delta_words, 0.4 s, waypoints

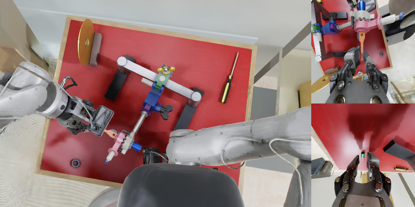R 96 1227 50, 10 99 1, -1 -1 100, 23. L -158 1082 123, 52 82 -24, -46 3 -89, 7. Camera 1255, 0 99 17, 100 0 0

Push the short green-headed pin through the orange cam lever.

R down 16 near 1 tipaway 0 close 1 L right 0 close 7
